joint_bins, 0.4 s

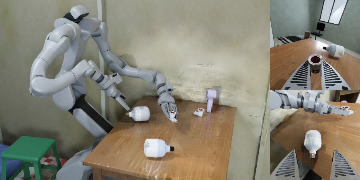R joints -84 -55 -25 -157 88 -50 -55, 298 0 143, 48 46 -75, 52 -83 -17, 119. L joints 59 16 13 -82 -10 22 -49, 598 -20 109, 46 -81 -36, -81 -55 20, 35. Camera 961 -1668 885, -32 88 -34, 94 34 0

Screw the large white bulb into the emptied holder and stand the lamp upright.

134 149 118 139 123 113 124 255 129 127 123 126 121 141 126 0
